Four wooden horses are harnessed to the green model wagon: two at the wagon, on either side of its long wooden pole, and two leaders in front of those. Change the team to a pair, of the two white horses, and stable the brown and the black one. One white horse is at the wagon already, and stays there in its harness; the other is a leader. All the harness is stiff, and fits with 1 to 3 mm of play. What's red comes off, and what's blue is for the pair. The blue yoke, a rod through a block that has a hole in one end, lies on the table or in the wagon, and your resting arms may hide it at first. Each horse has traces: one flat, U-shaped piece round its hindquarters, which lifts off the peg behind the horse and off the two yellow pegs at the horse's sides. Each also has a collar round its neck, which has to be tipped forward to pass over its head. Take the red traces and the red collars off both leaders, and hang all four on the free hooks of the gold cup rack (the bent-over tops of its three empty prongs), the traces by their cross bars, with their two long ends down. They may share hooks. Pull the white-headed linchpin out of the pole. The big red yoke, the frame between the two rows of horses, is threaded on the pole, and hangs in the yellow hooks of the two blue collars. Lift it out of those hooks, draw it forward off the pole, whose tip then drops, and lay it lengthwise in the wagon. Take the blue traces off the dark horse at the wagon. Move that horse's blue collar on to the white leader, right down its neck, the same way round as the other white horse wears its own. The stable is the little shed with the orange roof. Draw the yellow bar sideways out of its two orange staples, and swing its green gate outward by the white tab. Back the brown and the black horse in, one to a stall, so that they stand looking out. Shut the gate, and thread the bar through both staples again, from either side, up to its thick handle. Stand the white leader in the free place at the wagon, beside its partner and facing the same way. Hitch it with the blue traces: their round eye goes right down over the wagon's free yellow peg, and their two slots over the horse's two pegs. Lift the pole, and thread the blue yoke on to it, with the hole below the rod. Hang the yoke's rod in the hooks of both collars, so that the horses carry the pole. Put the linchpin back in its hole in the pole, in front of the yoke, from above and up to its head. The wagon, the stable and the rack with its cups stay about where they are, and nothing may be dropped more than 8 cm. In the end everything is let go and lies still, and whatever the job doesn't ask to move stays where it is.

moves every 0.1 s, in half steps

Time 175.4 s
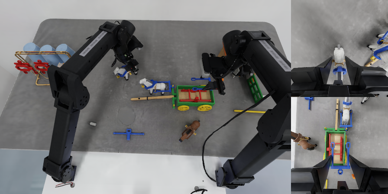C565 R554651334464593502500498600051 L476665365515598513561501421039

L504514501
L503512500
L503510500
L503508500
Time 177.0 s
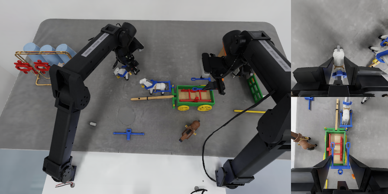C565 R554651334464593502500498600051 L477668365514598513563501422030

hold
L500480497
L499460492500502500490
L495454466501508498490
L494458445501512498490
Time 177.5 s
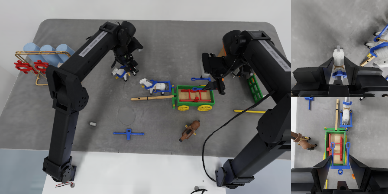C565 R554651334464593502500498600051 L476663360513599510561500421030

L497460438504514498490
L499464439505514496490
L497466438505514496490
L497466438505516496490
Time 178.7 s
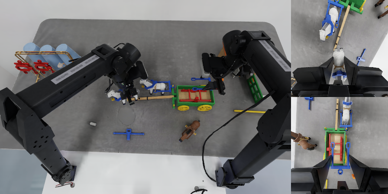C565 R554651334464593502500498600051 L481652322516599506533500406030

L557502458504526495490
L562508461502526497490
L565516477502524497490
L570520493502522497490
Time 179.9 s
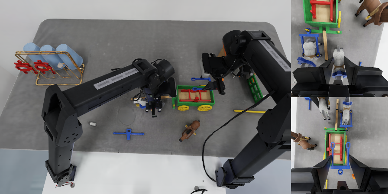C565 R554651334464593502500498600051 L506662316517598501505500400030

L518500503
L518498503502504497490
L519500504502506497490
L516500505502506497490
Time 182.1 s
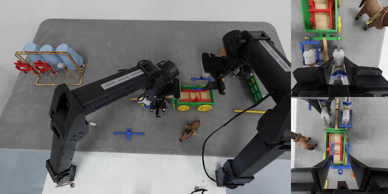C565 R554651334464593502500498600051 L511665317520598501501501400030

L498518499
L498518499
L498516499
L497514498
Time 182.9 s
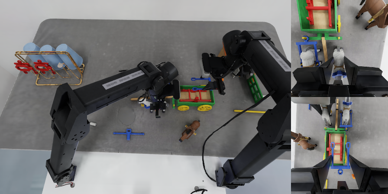C565 R554651334464593502500498600051 L511667317520598501501501400030

L498508499
L498504499
hold
hold
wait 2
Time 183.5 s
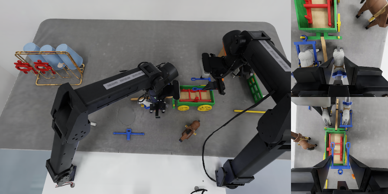C565 R554651334464593502500498600051 L511667317519598500501500400030

L500500500500500500514
L500500500500500500510
L500500500500500500506
hold
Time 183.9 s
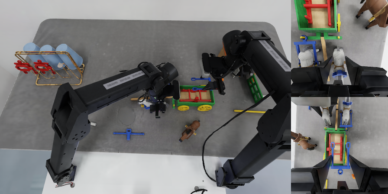C565 R554651334464593502500498600051 L511667317519598500501500400040

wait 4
L496474499
L490446500500498500500
L491426496501488498500
L493420490504478495500
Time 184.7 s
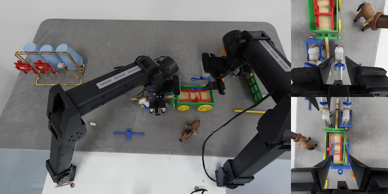C565 R554651334464593502500498600051 L510658317521598502504501400040

L496438489504476498500
L495442486505470496500
L492440484506462495500
R482504477 L489446482508462493495
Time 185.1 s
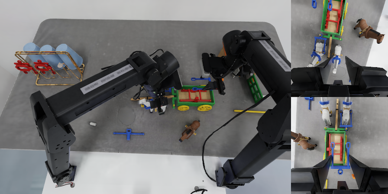C565 R554652333464593502500498600051 L509646314524597510523504403039

R463508452 L489462482506466495495
R454508445501502498490 L488474486505470496500
R448508456 L490478487506470495500
R445510464 L488480486508468493500
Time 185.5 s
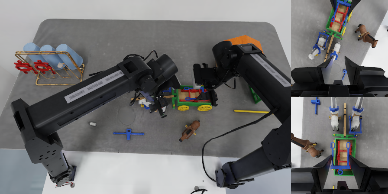C565 R545653322464593501499499600051 L507641310524596517540506409035

R444510465 L490482487508470493500
R438510473 L488484486508470493495
R433510482 L485488486508468493495
R432510487 L486490485508468493500
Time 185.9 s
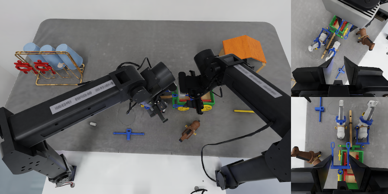C565 R532656316465594501499499600051 L504639306524594524556506417031

R431508495503506500490 L485492486509468494500
R428506506502506501490 L484496485509468494500
R427508510502506501490 L482498487509470494500
R452508511 L479502482509464492500
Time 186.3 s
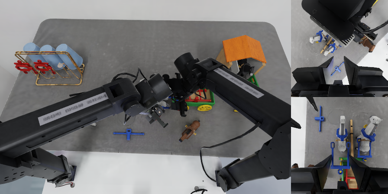C565 R519657315464593501500499600051 L501639302522592531570507429031

R473506510 L472508477510458490500
R486514509 L469516472513456490495
R486520509 L468520473513454490495
R490526507 L465528474514454488495
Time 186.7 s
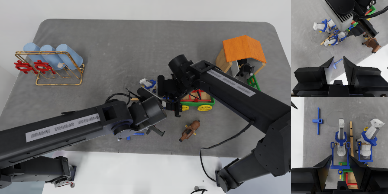C565 R516660316464593502501499600051 L495644295517590541585507448026

R491528506 L463532472514452488500
R492518507 L462538471514454488500
R497506508 L462542474512456487500
R498500506 L472530484510468490500
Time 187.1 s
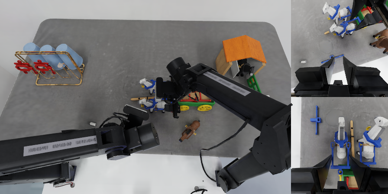C565 R515663316464593502501499600051 L487653288510587548596505471025

R499500504 L475530486512472491500
R499500504 L470540483512470491500
R498500506 L467544480510470493500
R499500504 L480524490510478493500
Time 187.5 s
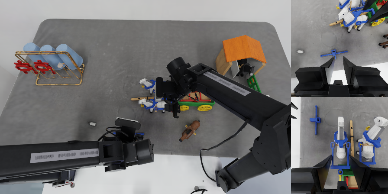C565 R515663316465594502502498600051 L482661283505585552599503486025

L486518495510484493500
L485520496511486496500
L484522495510486497500
L486516499510488497500
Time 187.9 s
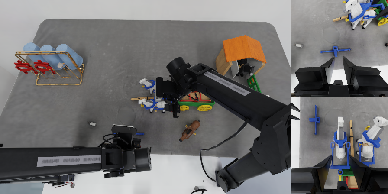C565 R515663317465594503502498600051 L479667280503584554600501493025

L487510500508490496500
L490508500507492498500
L492506501508492499500
L490506503508494499500
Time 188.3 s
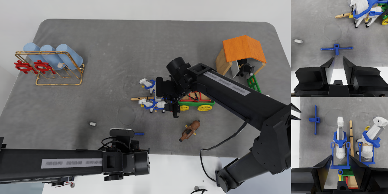C565 R515663317465594503502498600051 L478669279502584554600499497025

L490506503508494499500
L490504503508494499500
L494500505508496499500
L495496506507496500500
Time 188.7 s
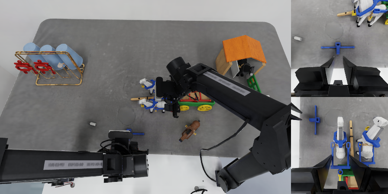C565 R515663317465594503502498600051 L477671278501584555600498500025

L497492508507498500500
L497492508507498500500
L497492508507500500500
L497492508507500500500
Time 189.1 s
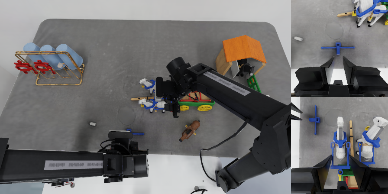C565 R515663317465594503502498600051 L477671279501583556600498500025

L498494506
L498496503
hold
hold
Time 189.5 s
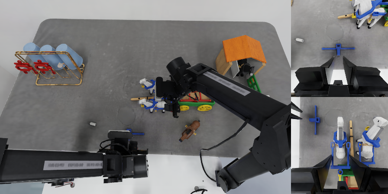C565 R515663317465594503502498600051 L477670279501582557600499500025

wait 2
R497506500 L500514510
R497508500 L501526518
R499508502 L501524516
R501508498 L504520515
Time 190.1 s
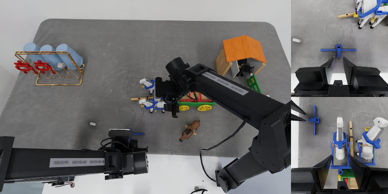C565 R514664317464593503502497600051 L477674282501582557600499501025

R501510498 L502520514
R501510498 L502522514
R501506498 L504514508
R501508498 L504510505
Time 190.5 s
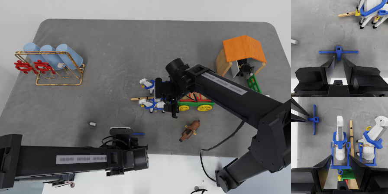C565 R514665317464593503502497600051 L477676284501582558600499501025

R501510498 L501510506
R501514498 L499510504
R501514498 L500510503
R501516498 L502508501
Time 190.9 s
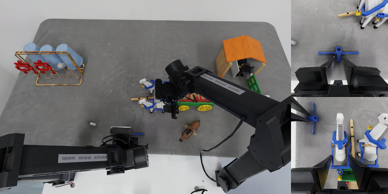C565 R514667317465593503502498600051 L477677285501582558600499501025

R501516498 L500506500
R501512498 L501504498499500502476
R501506498 L498504499499500502476
L501504498500500500489
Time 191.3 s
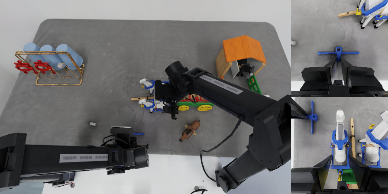C565 R514669317465593503502497600051 L477678285500581558600499501011

L501502498498500499490
L500502497497500500490
L500502497
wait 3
R500500500502500501514 L500478500497498498490
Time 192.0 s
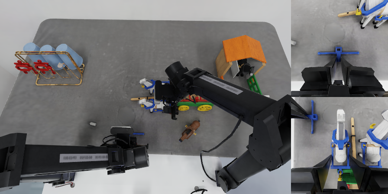C565 R515669317465593503502498600052 L477677285501582557600499501011

R502500501502500501509 L499456502
R502500501500500500505 L495456516490488490490
L491472528483480482490
R510470500499502502500 L492482531480478480490
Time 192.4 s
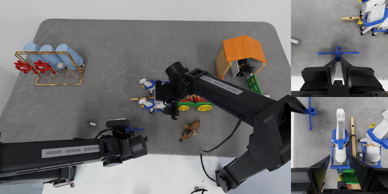C565 R515668317465593503502498600060 L476672287503587549599491511011

R518446499497504500500 L496484532478478479490
R516448499493518500500 L499486532478478479490
R508466499487530498500 L499486532480478477490
R506482499482540494494 L497486530480478477490
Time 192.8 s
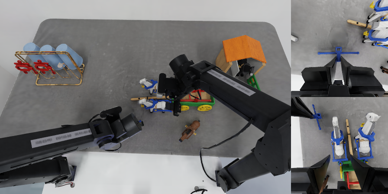C565 R517660318465594504515502599059 L475670293509593535594480529011

R505486504482542494494 L499484532478478476490
R505492504482544494494 L499484532478478476490
R503492502484544495500 L499484532478478476490
R502492504485544494500 L499486532480478477490
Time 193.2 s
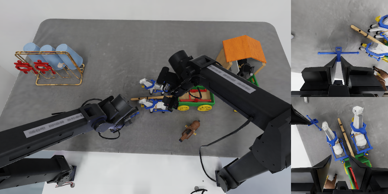C565 R518657318469595503541510591052 L475668299520595522584471547011

R502494504485544494500 L499486532480476477490
R502494504485544494495 L497486530477476478490
R504494505486544495495 L498486533477476478490
R502496507488544493494 L499486532477478478490
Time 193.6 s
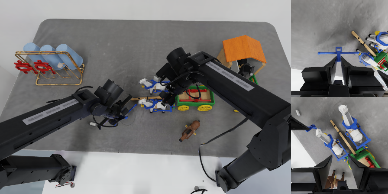C565 R518656319473596503564516575047 L474666305532594511570469564011

R502496507488544493500 L497486530478478476490
R505498506488544493500 L497486530478476476490
R504498505488544493500 L499486532477476478490
R504498505488546493495 L499486532477476478490
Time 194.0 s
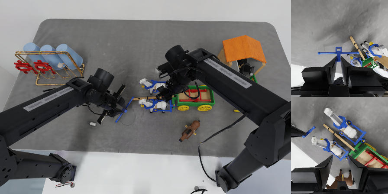C565 R518655320477597502582518554043 L473664311545589503554470579011

R505498506488546493495 L497486530477476478490
R505498506490544493495 L497486530477476478490
R505500506490544493500 L499486532477476478490
R504500508490546493495 L499486532475476476490
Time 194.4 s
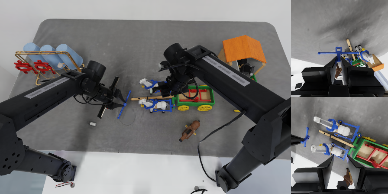C565 R518654321480598501594519528037 L473661316558581498536477591011

R504502508490546493500 L499486532475476476490
R505502506492546491500 L497486530475478476490
R505502506492544491500 L497486530477478478490
R505502506492544491495 L497486530477476478490
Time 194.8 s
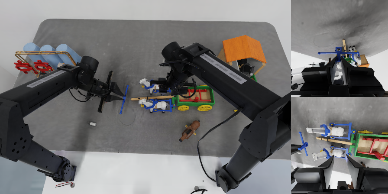C565 R517654322484599501599516500034 L472659322571571496518488598011

R507502508492546491495 L499486532475476476490
R507504508492546491495 L499486534475476476490
R507504508493546492500 L499484534475476476490
R507504508494546491500 L500488523484484485490
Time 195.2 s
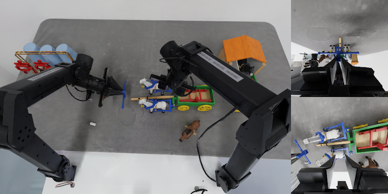C565 R517654323487599500595513472028 L471657328580559497502501600011

R507504508494546491500 L503494510495494494490
R508506506494546491494 L502498504
R508508506494546491494
R510508507496546489494
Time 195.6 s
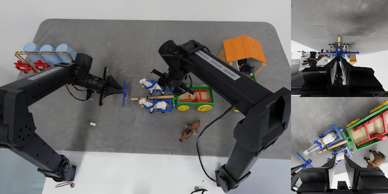C565 R517654324490599499584508446022 L471657329582558498501503600011

R510508507496546489500
R510508507496546489500
R510508507496546489500
R508510506496546489500
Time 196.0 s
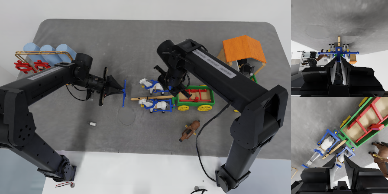C565 R517655325493600498565503424020 L471657329582558498501503600011

R510510507497546490500
R511510506498546489500
R510510507498546489500
R510512507498546489500
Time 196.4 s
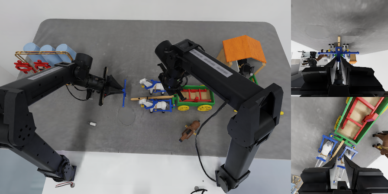C565 R517657327496600498542500409020 L471657329582558498501503600011

R511514506498546489500
R511516506498546489500
R511516506498546489500
R511518506500544490500
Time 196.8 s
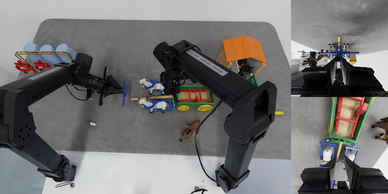C565 R517659328499600498515498401020 L471657329582558498501502600011

R511518506500542490500
R509516504500532490500
R509510502500516493500
R507504500502506494500
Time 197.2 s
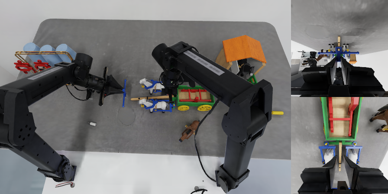C565 R517661328501600498498498400020 L471657329582558498501502600012

R509504502502502494500
R510502500500502493500
R510502500
R507502498
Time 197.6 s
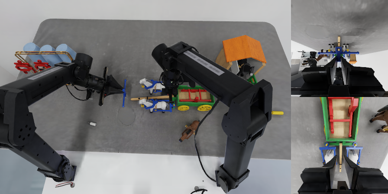C565 R518661328502600498497498400020 L471657329582558498501502600012

R504502498
hold
hold
hold
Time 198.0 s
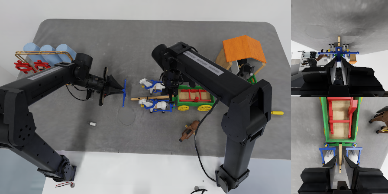C565 R519661328503600498497498400020 L471657329582558498501502600012

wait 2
R498518499
R498532499
R496534499
R495528504
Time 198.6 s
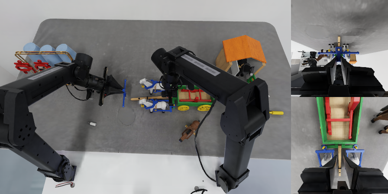C565 R519666328504600497497497400020 L471657329582558498501502600012

R496524505
R498520503
R499518502
R499516502
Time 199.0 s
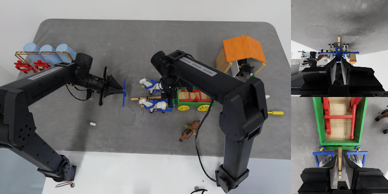C565 R518670328504600498497498400020 L471657329582558498501502600012

R499512502
R499510502
R499510502
R499510502
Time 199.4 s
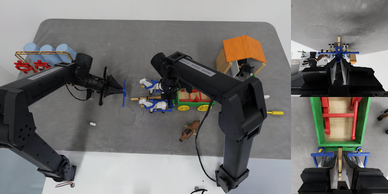C565 R518672328504600498497498400020 L471657329582558498501502600012

R499508502
R500506500
hold
hold
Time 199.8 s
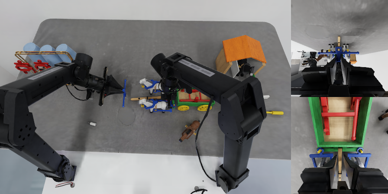C565 R518673328504600498497498400020 L471657329582558498501502600012

hold
R499500502500498500480
R499500502500498500480
R500500500500498500492
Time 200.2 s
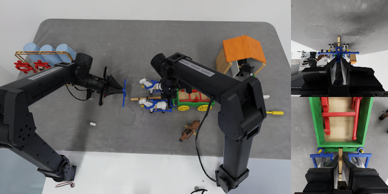C565 R518673328504600498498498400010 L471657329582558498501502600012

R500500500500500500492
R500500500500500500492
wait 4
R500498500500498507492
R500496500499498514492
R498494499500498520492
R498494499500500520492
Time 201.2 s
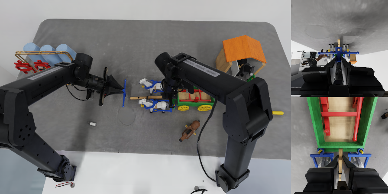C565 R518672328495600498498498400010 L471657329582558498501502600012

R500494500500500520492
R500494500500500520492
R500496500500500513492
hold
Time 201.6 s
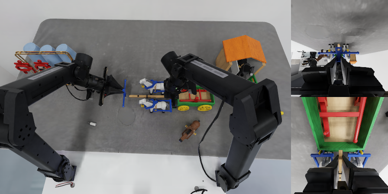C565 R518671328485599498499498400010 L471657329582558498501502600012

hold
hold
hold
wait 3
L503510500
